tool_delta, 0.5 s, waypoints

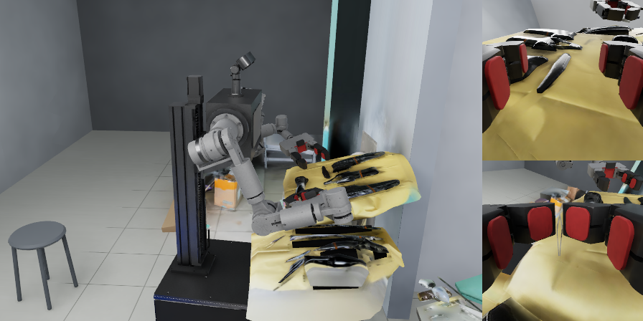R 247 768 1658, -19 26 95, 93 -25 26, 2. L 385 752 2060, 30 8 -95, -91 32 -26, 106. Base. Camera 804, 0 34 94, 100 0 0

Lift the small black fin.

R483414407444501520498 L492503500500500501500 B500500496
